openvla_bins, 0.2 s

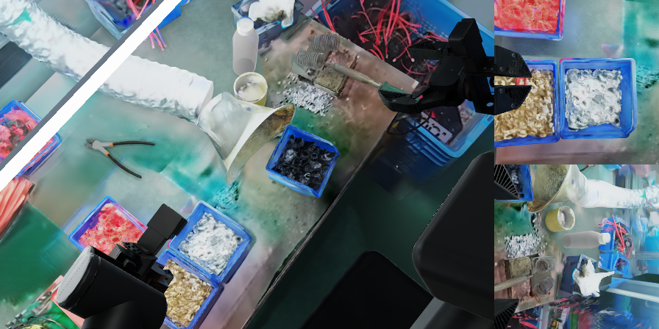R 269 -180 1006, -67 -23 71, 57 -77 29, 108. L -163 208 1007, 13 18 97, 81 55 -21, 12. Camera 1117, 0 -35 -94

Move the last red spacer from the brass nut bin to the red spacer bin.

128 128 128 128 128 128 255 91 110 134 130 127 123 0
